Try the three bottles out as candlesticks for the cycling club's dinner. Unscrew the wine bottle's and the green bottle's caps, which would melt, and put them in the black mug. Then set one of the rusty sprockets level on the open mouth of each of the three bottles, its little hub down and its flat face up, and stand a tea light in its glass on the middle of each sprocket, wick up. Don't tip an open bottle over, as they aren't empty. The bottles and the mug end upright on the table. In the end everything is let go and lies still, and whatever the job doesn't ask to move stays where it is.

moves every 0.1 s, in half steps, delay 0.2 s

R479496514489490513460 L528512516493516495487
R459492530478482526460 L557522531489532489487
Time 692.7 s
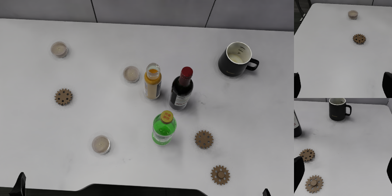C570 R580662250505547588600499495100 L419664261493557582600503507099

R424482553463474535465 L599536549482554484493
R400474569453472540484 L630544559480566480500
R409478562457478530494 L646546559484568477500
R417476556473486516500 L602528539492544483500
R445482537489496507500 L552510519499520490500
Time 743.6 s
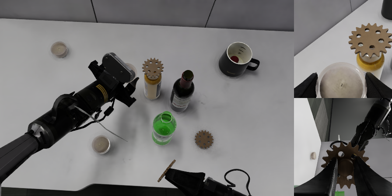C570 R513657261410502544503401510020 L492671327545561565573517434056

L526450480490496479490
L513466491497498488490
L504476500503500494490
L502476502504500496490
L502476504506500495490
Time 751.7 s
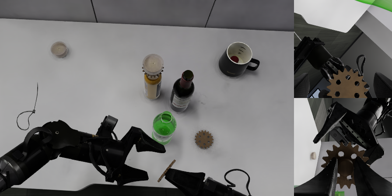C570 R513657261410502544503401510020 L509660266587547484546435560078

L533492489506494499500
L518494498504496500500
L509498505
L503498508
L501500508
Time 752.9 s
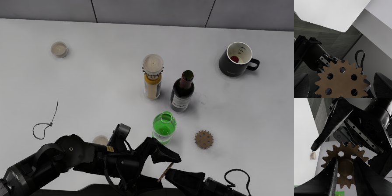C570 R513657261410502544503401510020 L515658262587548487546433558078

hold
L500500500500500500460
L500502500500498500460
L500502500500498500460
L500500498500500500460
L500502498500500500460
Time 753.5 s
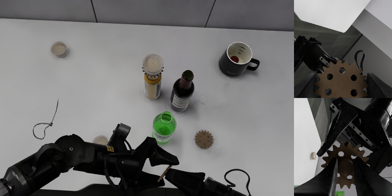C570 R513657261410502544503401510020 L515658262587548487546433558060

L500502498500500500460
R500514504494502497515
R503528508488504495515
R524528494484506495512 L483502514512504503490
R545522482480508498500 L466502529522510504490
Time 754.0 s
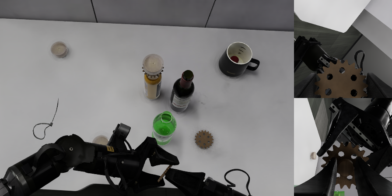C570 R513658261410503544503401512033 L515659263587549488546432558060

R551544505456520504500 L465500533545520510490
R547566532436530508500 L470494529563530512490
R545580554423542513500 L478484528576536515490
R548588562417548515500 L481478530582536515490
R550596560417552517500 L483476534582536517490
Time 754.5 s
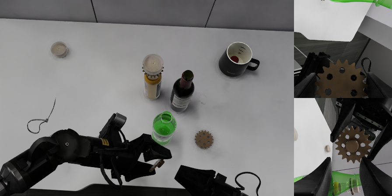C570 R521664264416512553511408538033 L510660268581558493557424530060

R551598556417554517500 L485474535582536517490
R555600549421556519500 L485470539582534519490
R556600543422558521500 L486468541584534519490
R556594539428562525500 L486468541582534521490
R556592539432566526500 L486470543582534523490
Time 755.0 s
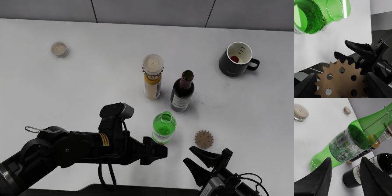C570 R531683276436536567542444571033 L507659274572569507568432473060

R558584543438570528500 L484470544581536525490
R558580545444572529500 L484470544579536527490
R556574539450572529500 L486470541575534527490
R553572535456570526500 L486468541571532526490
R543558526466556521500 L489468535556524519490
